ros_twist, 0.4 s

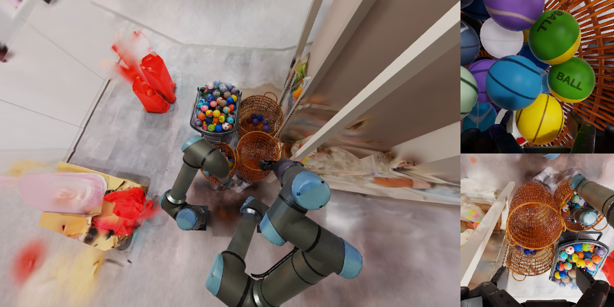R 255 -170 917, 48 1 -88, 0 100 1, 88. L 499 99 185, 33 -2 -94, 92 22 32, 70. Camera 68 -2 1553, 32 2 -95, 4 -100 -1

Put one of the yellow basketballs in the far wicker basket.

right_twist: {linear: {x: 0.000, y: 0.000, z: 0.000}, angular: {x: 0.00, y: 0.00, z: 0.00}}
right_gripper: {position: 0.088}
left_twist: {linear: {x: 0.000, y: 0.000, z: 0.003}, angular: {x: 0.00, y: 0.01, z: -0.01}}
left_gripper: {position: 0.016}
